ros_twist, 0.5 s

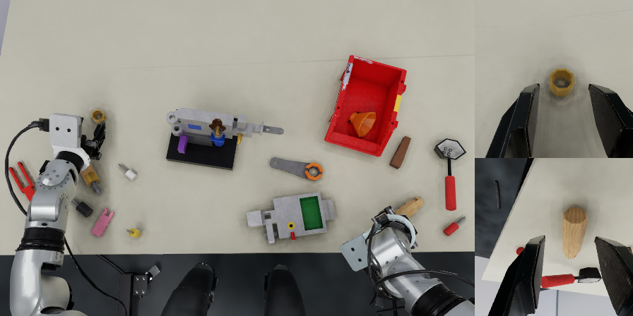R 236 -286 49, 23 -32 -92, 81 58 0, 41. L 394 305 39, 87 -5 -49, -5 -100 0, 40. Camera 137 -6 823, 26 2 -97, 8 -100 0

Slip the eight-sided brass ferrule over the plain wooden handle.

right_twist: {linear: {x: 0.007, y: 0.001, z: 0.002}, angular: {x: -0.10, y: -0.09, z: 0.09}}
right_gripper: {position: 0.041}
left_twist: {linear: {x: 0.001, y: -0.001, z: 0.002}, angular: {x: 0.00, y: -0.01, z: 0.00}}
left_gripper: {position: 0.041}
